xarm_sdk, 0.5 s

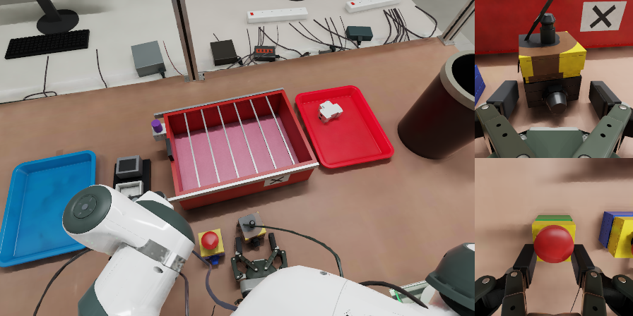R 288 166 99, 0 0 -100, 0 -100 0, 45. L 291 -87 17, 96 -9 -26, -9 -100 0, 83. Camera 143 -7 790, 47 -10 -88, -22 -98 -1
right.set_servo_cartesian([288.3, 166.0, 98.5, -179.9, -0.2, -0.3])
right.set_gripper_position(462)
left.set_servo_cartesian([290.7, -86.8, 16.9, -179.4, -74.9, -5.9])
left.set_gripper_position(850)

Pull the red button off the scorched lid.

right.set_servo_cartesian([286.3, 165.2, 65.1, -180.0, 0.2, -0.5])
right.set_gripper_position(49)
left.set_servo_cartesian([290.7, -86.8, 16.9, -179.5, -75.0, -5.8])
